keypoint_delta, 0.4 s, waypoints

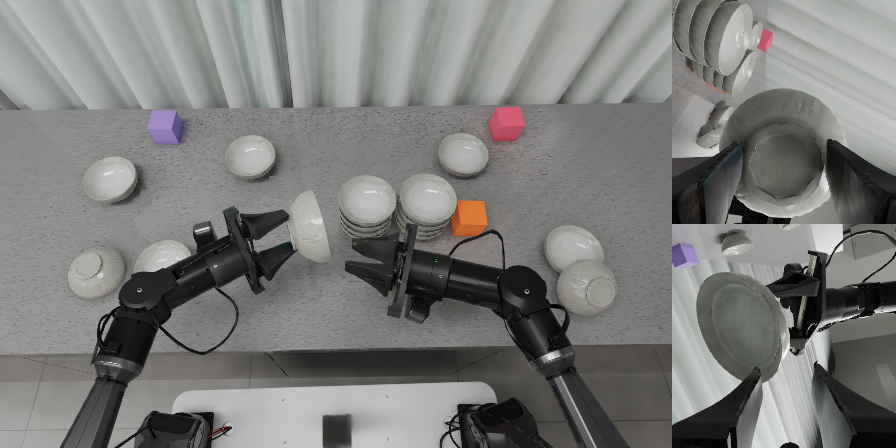R 30 564 223, -96 11 25, -27 -26 -93, 32. L -78 595 279, 81 16 56, -13 -89 44, 56. Camera 850, 0 90 44, 100 0 0

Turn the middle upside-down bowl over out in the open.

R458511513500505496502510503 L500500500505536482495464518
